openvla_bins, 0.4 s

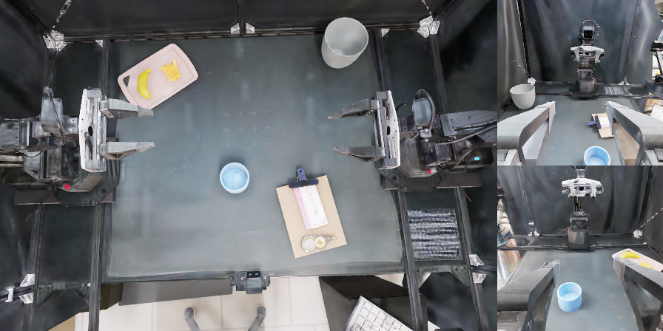R 172 -65 612, -100 3 -3, -4 -98 19, 57. L -190 -70 580, 100 -7 4, 8 97 -22, 55. Camera 897, 0 -19 -98

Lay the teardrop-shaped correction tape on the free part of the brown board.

done
